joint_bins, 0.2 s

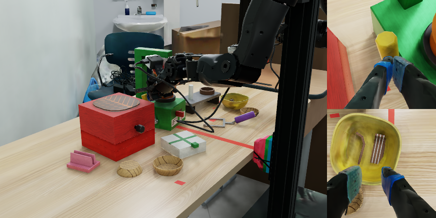R joints -3 37 -1 84 37 2 -57, 282 -299 96, 41 -1 -91, -3 -100 -1, 18. L joints -19 -9 25 66 -15 -2 29, 413 66 109, 73 -27 -63, -35 -94 -1, 0. Camera -266 912 470, 56 -75 -34, -80 -60 -1

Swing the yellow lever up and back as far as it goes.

128 128 128 128 128 128 128 48 121 127 132 120 122 129 127 0
